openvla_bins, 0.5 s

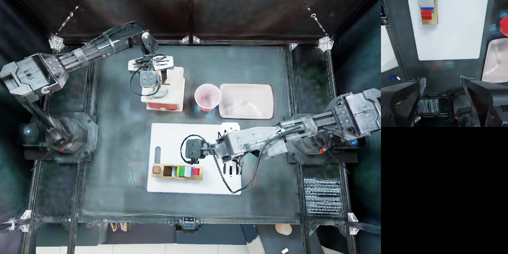R 120 83 709, 14 23 96, 6 -97 22, 51. L -125 -166 900, 5 53 85, 100 -9 -1, 36. Camera 974, -1 -23 -97

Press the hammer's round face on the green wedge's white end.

128 128 128 128 128 128 217 128 130 139 128 128 128 152
